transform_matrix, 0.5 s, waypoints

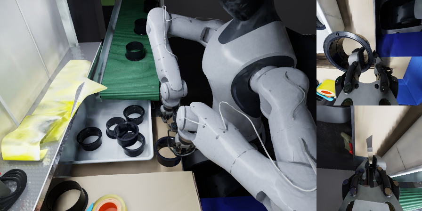R 261 -107 88, 6 -26 -96, 98 21 1, 11. L 241 153 158, 4 -25 -97, -98 16 -8, 18. Camera 402 628 818, -10 -75 -65, -99 14 0
right matrix: -0.202 0.977 0.064 0.261 0.943 0.212 -0.258 -0.107 -0.266 0.009 -0.964 0.088; gripper: 0.011
left matrix: -0.176 -0.983 0.042 0.241 -0.954 0.160 -0.254 0.153 0.243 -0.085 -0.966 0.158; gripper: 0.018

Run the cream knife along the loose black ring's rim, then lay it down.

right matrix: -0.201 0.977 0.075 0.261 0.922 0.215 -0.322 -0.118 -0.331 0.005 -0.944 0.040; gripper: 0.000
left matrix: -0.106 -0.994 0.033 0.236 -0.965 0.095 -0.246 0.149 0.241 -0.058 -0.969 0.088; gripper: 0.000
